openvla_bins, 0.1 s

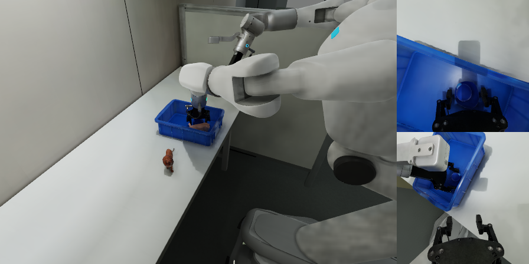R 109 -208 965, -44 88 17, -18 -27 95, 47. L 0 -47 958, -1 46 89, 100 -3 3, 57. Camera 586, 0 -78 -62

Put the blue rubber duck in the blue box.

128 128 128 128 128 128 170 128 128 128 128 128 128 227
